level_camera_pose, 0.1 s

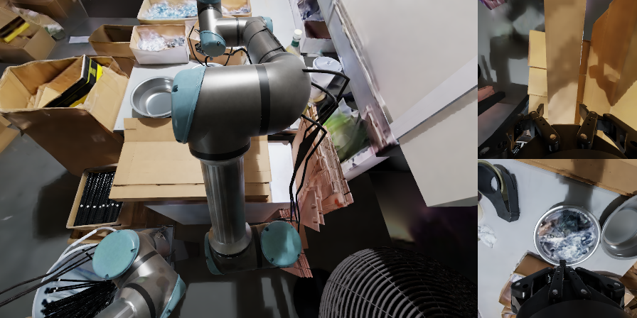R -111 565 780, -10 93 36, -96 0 -27, 0. L -662 744 -544, -4 97 26, -99 0 -17, 80. Camera 754, 2 90 43, 100 -3 0
R472641445490593536404500473000 L334686114496597526401500483080

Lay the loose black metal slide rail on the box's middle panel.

L334681114496597525401500483080
